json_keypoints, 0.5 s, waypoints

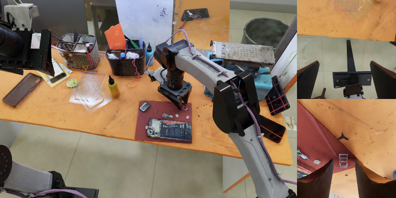R 374 -62 17, -3 -2 -100, 82 -58 -1, 36. L 271 348 306, 47 -2 -88, -3 -100 1, 87. Camera -76 -2 712, 55 8 -83, 8 -100 -4
{"right": {"points": [377.6, -59.8, 137.3, 351.0, -46.0, 17.8, 396.9, -78.4, 17.0]}, "left": {"points": [214.6, 350.6, 411.3, 270.1, 294.2, 306.4, 272.8, 401.2, 304.9]}}

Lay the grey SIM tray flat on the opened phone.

{"right": {"points": [372.8, -61.4, 135.3, 348.4, -46.4, 15.5, 393.6, -79.4, 15.2]}}
